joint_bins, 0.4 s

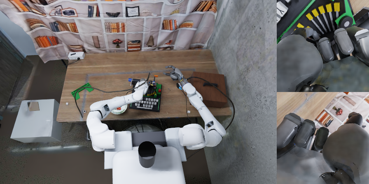R joints -53 -51 -18 -96 33 -1 3, 623 -216 182, 32 91 -26, -86 39 33, 70, tips -56 -125 235, -57 -211 235, -14 -138 140, 5 -143 133, 20 -150 124. L joints 7 24 79 -105 56 49 -59, 500 -53 81, -18 16 -97, 98 1 -18, 0, tips -57 163 213, -58 169 213, -32 150 130, -9 154 129, 2 168 111. Camera -173 44 1332, 47 -2 -88, -6 -100 -1

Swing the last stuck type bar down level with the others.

128 128 128 128 128 128 128 185 128 128 128 128 128 128 128 128 128 128 128 128 128 128 128 117 120 146 136 135 135 118 0 128 128 128 128 128 128 128 128 128 128 128 128 128 128 128
